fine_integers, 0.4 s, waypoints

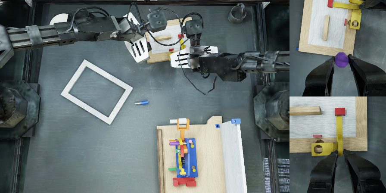R 200 -140 38, 48 10 -87, 18 -98 -1, 8. L 211 0 90, 17 -44 -88, -93 -36 0, 22. Camera -122 3 857, 20 0 -98, 1 -100 0
19952,-13973,3782,-29747,-2628,-7842,783,21150,42,8984,23140,-15856,5777,2241

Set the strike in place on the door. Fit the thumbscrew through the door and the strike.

20481,-13915,3769,-29744,-2604,-7825,148,21139,47,8966,23143,-15867,5768,1595
